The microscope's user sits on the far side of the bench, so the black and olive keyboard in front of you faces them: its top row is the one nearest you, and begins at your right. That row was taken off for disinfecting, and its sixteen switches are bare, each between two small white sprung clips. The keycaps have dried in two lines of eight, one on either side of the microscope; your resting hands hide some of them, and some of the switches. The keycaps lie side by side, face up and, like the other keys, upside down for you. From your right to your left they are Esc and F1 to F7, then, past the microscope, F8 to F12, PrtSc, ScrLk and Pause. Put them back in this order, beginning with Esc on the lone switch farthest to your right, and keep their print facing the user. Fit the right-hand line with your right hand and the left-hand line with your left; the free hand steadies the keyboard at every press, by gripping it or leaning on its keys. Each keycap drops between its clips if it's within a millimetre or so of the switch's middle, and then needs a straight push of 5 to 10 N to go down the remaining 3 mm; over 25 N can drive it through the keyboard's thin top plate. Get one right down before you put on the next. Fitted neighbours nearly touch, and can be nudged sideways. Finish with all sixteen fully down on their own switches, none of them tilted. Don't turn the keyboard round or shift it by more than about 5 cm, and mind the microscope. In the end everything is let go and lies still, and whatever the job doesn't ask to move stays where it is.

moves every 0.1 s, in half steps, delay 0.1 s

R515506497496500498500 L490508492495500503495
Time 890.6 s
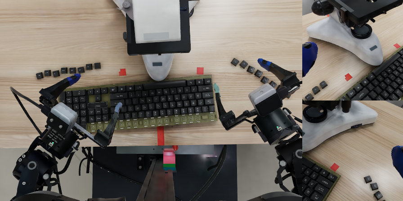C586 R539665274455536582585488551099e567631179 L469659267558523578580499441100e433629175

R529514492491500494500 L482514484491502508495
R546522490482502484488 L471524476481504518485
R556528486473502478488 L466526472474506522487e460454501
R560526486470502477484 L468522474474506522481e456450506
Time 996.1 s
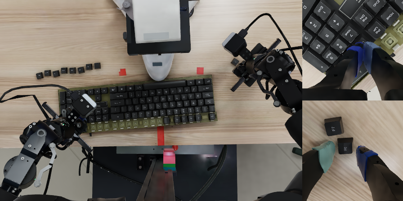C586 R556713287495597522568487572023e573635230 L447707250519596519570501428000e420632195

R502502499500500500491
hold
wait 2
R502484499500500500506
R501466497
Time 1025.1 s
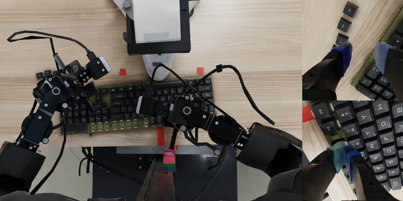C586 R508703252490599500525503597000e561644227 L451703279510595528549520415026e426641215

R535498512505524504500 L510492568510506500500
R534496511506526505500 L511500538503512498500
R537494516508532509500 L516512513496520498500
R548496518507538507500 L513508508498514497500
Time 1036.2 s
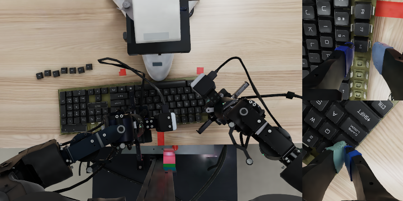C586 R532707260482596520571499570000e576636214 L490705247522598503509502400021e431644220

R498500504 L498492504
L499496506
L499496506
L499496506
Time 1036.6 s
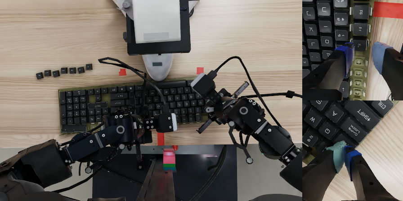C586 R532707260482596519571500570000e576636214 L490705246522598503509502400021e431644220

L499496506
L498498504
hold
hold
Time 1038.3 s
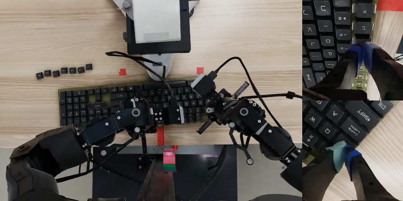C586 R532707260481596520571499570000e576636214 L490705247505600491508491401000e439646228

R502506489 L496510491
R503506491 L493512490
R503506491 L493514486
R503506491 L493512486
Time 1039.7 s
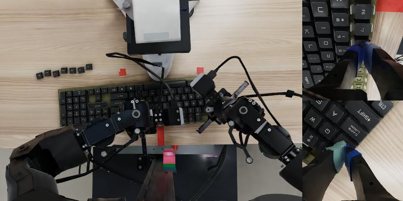C586 R532707260482597519571499570000e576636214 L490707247505600492508491401000e438646228

hold
hold
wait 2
L497488499
L496472501
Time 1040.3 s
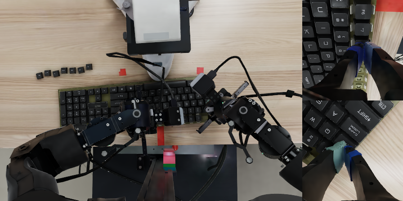C586 R532707260482597519571499570000e576636214 L489707247504600491508491401000e438646228

L475470517503498498526
L456476535508496494526
L438486547514490495519
L441488545517488493500
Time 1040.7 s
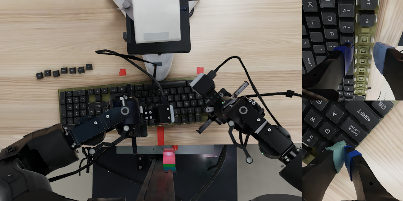C586 R532707260482597519571499570000e576636214 L482704249503600492509492401024e433643228

L445490540514490493500e450464491
L446492542514490493500e457464493
L447492550517490493500
L447494553518490495500
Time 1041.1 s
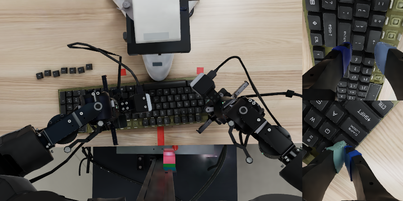C586 R532707260482597519571499570000e576636214 L470703256507600501516500401026e424636226

L451494563518488495500
L454496568517488496500
L457496573518488495500
L460496576518488495500
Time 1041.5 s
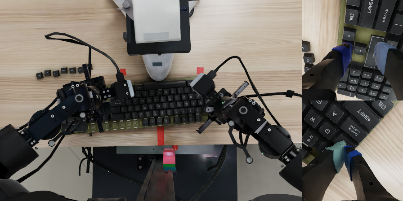C586 R532707260482597519571499570000e576636214 L461703267509599512523510403026e420632225

L461498575517488496500
L468496570517490496500
L481496550512492497500
L490500538507496495500
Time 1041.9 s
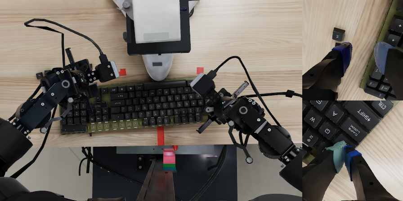C586 R532707260482597519571499570000e576636214 L453704278509597522530518406026e420631226

L492502537507498495500
L490502538506498498500
L494500533
L498498528
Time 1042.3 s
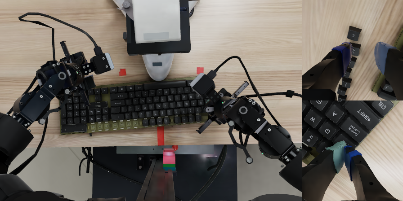C586 R532707260482597519571499570000e576636214 L450705284509597524531520407026e421632228

L497498524
L500498517
L506502513502506496500
L508506509499512496500e501490519
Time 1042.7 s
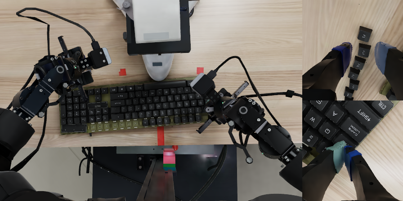C586 R532707260482597519571499570000e576636214 L449706287509597524531520407026e422632230

L506510505498514497500e503488522
L503506505497510499500
L503502505
L511498505
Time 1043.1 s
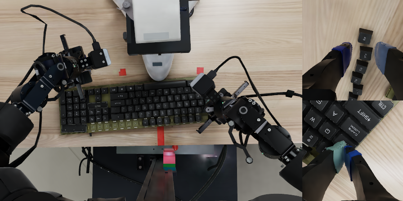C586 R532707260482597519571499570000e576636214 L449708287511597521525518405026e422631233

L509496503
L508496504
L508496504
L508496504
L507496503
L506496501
hold
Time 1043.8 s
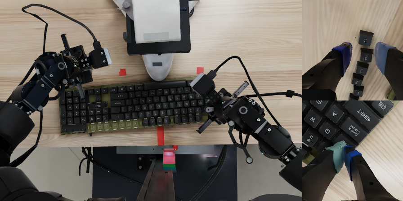C586 R532707260482597519571499570000e576636214 L449708287512597521525518405026e423631234

hold
L500510500497510499500
L501522497494520499500
L498526497491520501500
L492524496491516501500
L496514501496508501500
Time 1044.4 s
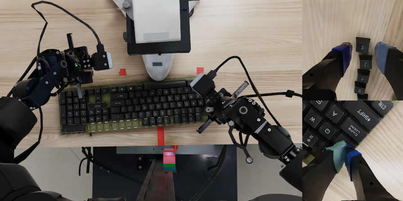C586 R532707260482597519571499570000e576636214 L451711287516597516513514402026e425632236

L494510499497504502500
L499504498
L499502498
L497502499498500501486
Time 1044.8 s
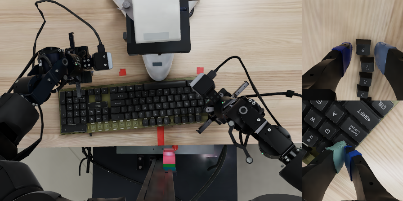C586 R532707260482597519571499570000e576636214 L450712287516598514509513401026e426632237

L497502499498500501486
L499502498500500500491
hold
hold
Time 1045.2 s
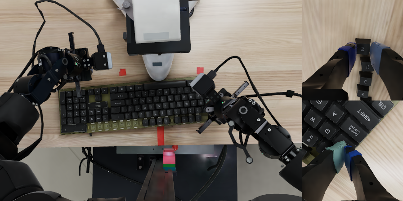C586 R532707260482597519571499570000e576636214 L450713287516598514509512401016e425631237

hold
L499486498500500500506
L499472498
L506456491
L516444484503496498500
L534456465505494494500
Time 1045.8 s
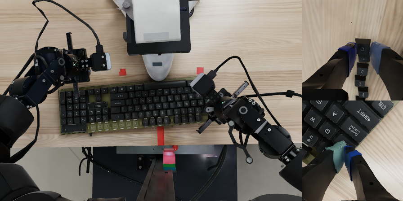C586 R532707260482597519571499570000e576636214 L451706285514598513510512401016e422630234

L541474446505494494500
L539486444501496494500
L539488447503496493500
L542490447505492494500
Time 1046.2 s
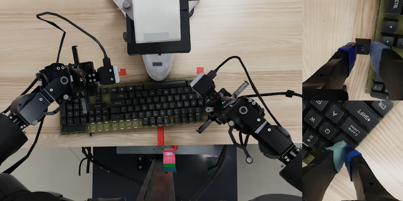C586 R532707260482597519571499570000e576636214 L457703276517597516514514402016e418628229

L543494442501494494500
L545494442501494494500
L547496444504494495500
L547498441501494494500
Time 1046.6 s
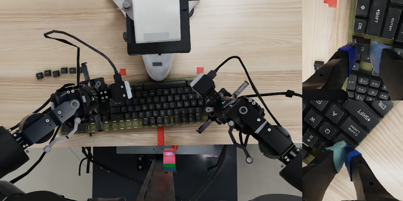C586 R532707260482597519571499570000e576636214 L465702266519596520520517403016e417629224

L550500439499494496500
L551500443502494496500
L553500447501496494500e517528469
L532500466e514522474
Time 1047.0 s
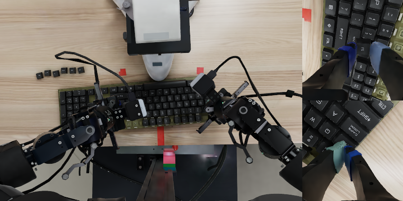C586 R532707260482597519571499570000e576636214 L474702256520595523524518405016e418632220

L526498475
L520496484
L526496478
L521498478
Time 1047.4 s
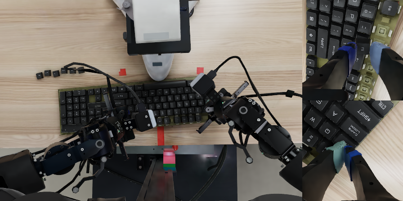C586 R532707260482597519571499570000e576636214 L480702250521595524525518405016e421636216

L516500482
L514500485499498498500e509512482
L509506489493504500500e509512489
L504510495489510502500
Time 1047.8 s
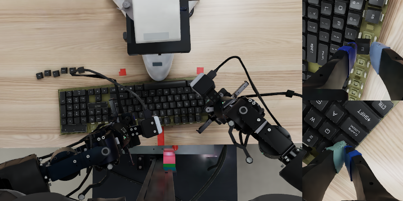C586 R532707260482597519571499570000e576636214 L482702247522595522524516404016e422638215

L499510506489510505500
L494512509489508505500
L497506509495504503500
L495502511
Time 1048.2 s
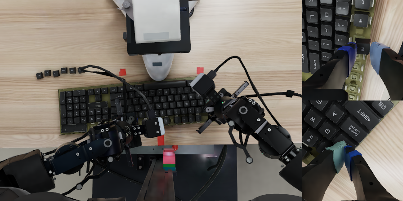C586 R532707260482597519571499570000e576636214 L483704245521597512516509402015e424639217

L498498508
L497498507
L497500507
L497500507
L499498506
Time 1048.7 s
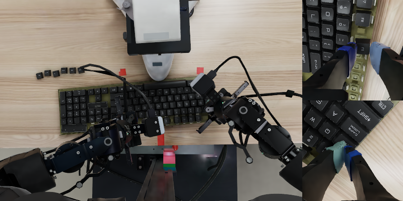C586 R532707260482597519571499570000e576636214 L483705246521597512516509402015e424639217

L499498503
hold
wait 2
L506502501498502501500
L508502502497506502500
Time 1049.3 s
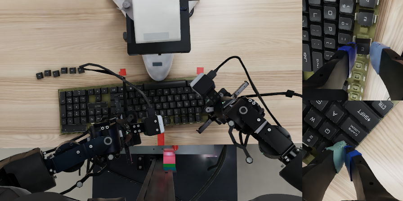C586 R532707260482597519571499570000e576636214 L483704246520597512516509402015e425640217

L507504500497506502500
L501506497497504502500
L497508495494504502500
L497508495492506503500
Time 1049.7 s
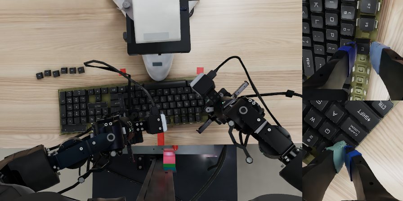C586 R532707260482597519571499570000e576636214 L484705247520597510513508401015e426640218

R500502500 L498508497495506503500
R501502497 L501506497
R503504493 L500506493496504501500
R503506491 L500506493494504502500
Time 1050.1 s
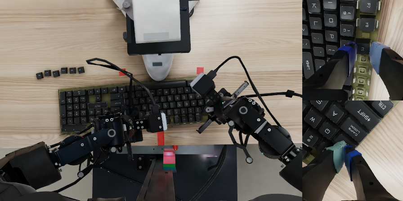C586 R532707260482597519571499570000e576636214 L484706247519598508511506401015e427641219

R502506489 L498508494495504503500e507506495
R505506489 L499508496e507506493
R503506491 L498506497
R502506489 L496506498
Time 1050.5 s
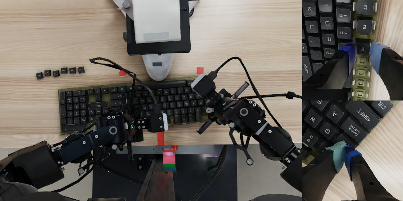C586 R532707260481596520571499570000e576636214 L484706247519598505509503400015e428642219

R502506489 L498506497498500501514
R503506491 L497506495498500501505
R503506491 L497504495
R503506491 L498502497
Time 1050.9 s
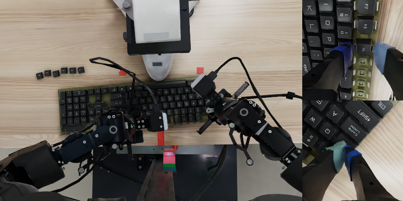C586 R532707260481596521571499570000e577636214 L484707247518598505509503400023e428642219

R503506491
R503506491
R503506491
R503504493 L499496498
R501502497 L500492500
R500500500 L501488502
R499500503 L499484503
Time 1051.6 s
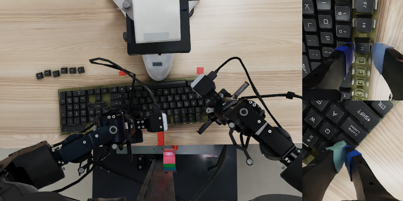C586 R532707260482596520571499570000e576636214 L484707247517598504509502400021e428642219

R499500503 L499484503
L499490503
L501496504
L499496503
